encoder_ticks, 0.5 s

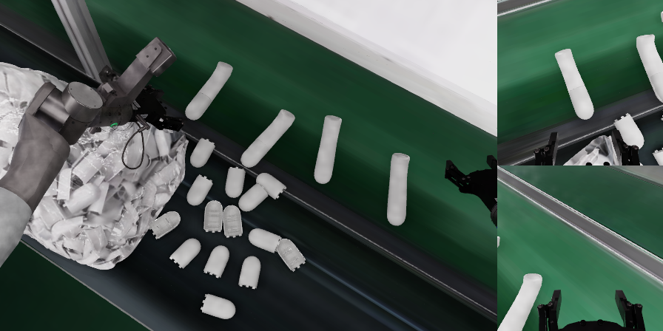R joints -6 32 19 -100 16 43 23, 502 -433 99, 82 7 -57, 9 -100 0, 70. L joints -73 29 87 -53 -53 29 -33, 649 124 91, 41 -50 -76, -80 -60 -3, 69. Camera 100 -5 1086, 39 -2 -92, -4 -100 0
1979,2409,2266,914,2231,2537,2314,70,1216,2381,3037,1445,1442,2383,1674,69

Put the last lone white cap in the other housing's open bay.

done
